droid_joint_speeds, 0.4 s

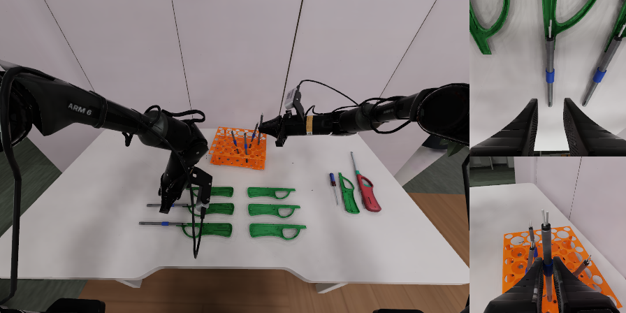R joints 2 129 -84 -88 -58 48, 494 -84 149, 35 88 -32, 94 -34 8, 9. L joints -36 117 -67 24 63 39, 284 192 57, -1 44 -90, -100 -1 1, 23. Camera 22 2 479, 71 1 -70, 2 -100 1

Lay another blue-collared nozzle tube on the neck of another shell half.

[0.19, -0.30, 0.28, 0.20, 0.66, -0.42, 1.00, 0.00, 0.00, 0.00, 0.00, 0.00, 0.00, 0.76]
